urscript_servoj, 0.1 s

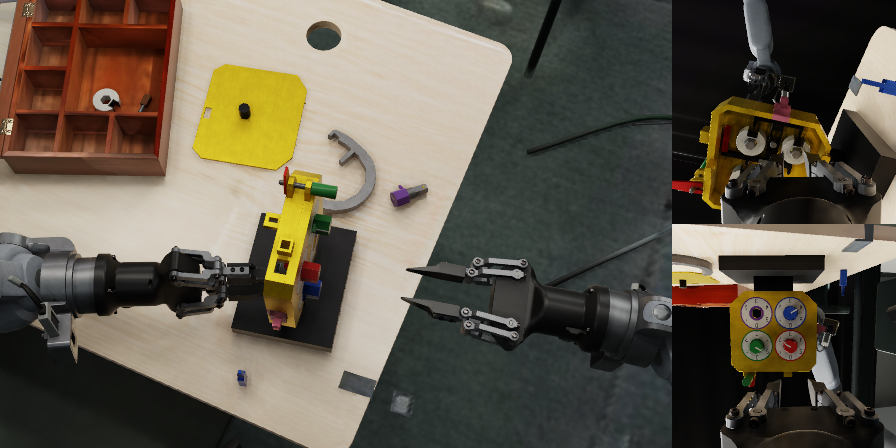R joints -18 56 -41 71 -123 -22 64, 406 75 161, -22 98 1, -98 -22 -1, 31. L joints 2 -22 98 -79 41 -28 -70, 374 227 84, 44 -90 -6, -25 -5 -97, 23. Camera 108 33 1015, 35 15 -92, 40 -92 0
servoj([-0.3131, 0.9746, -0.7155, 1.2407, -2.1389, -0.3787, 1.1095]) # right
rq_move(167) # right
servoj([0.0297, -0.3820, 1.7143, -1.3743, 0.7087, -0.4974, -1.2226]) # left
rq_move(190) # left

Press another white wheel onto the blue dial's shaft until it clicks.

rq_move(164) # right
servoj([0.0083, -0.3675, 1.7144, -1.3484, 0.7407, -0.5279, -1.2209]) # left
rq_move(189) # left
